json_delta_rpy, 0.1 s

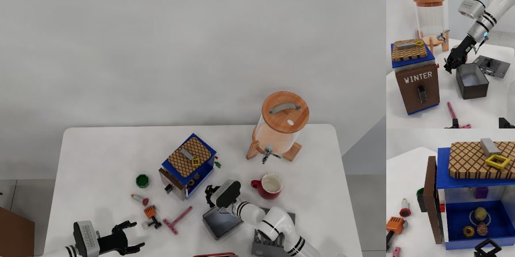R 388 -28 115, 52 44 -73, 64 -77 -1, 13. L 241 222 203, 30 -78 -56, -93 -36 0, 62. Camera 55 46 1328, 44 -2 -90, -7 -100 -1

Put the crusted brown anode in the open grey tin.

{"right": {"position": {"x": -6.7, "y": -10.7, "z": 1.0}, "rotation": {"roll": -4.3, "pitch": 3.8, "yaw": -1.6}, "grip": 0.00}}
